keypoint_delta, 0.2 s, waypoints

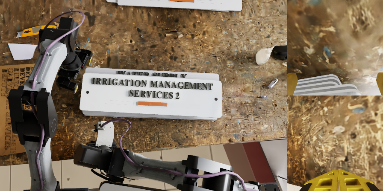R -163 1039 113, -41 83 37, 90 44 2, 0. L -221 1030 359, 11 99 -11, 36 6 93, 94. Camera 1060, 0 96 27, 100 0 0

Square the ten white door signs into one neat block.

R500500500495497501503501501 L503507500502500502500497493
